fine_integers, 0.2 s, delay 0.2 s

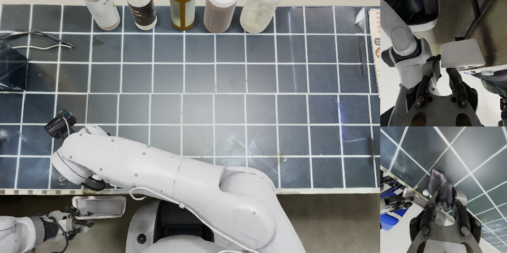R 343 241 74, 10 19 -98, 72 -69 -7, 27. L 140 291 -14, 7 -58 -81, 100 4 5, 10. Camera 301 2 857, 13 -2 -99, 0 -100 2
34265,24104,7372,-27557,-11601,-2482,2741,13972,29098,-1412,18253,18688,-5276,1019

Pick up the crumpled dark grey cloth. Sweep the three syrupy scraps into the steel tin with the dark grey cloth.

30087,24908,7338,-28211,-10134,-2588,0,13965,29095,-1416,18240,18702,-5262,0
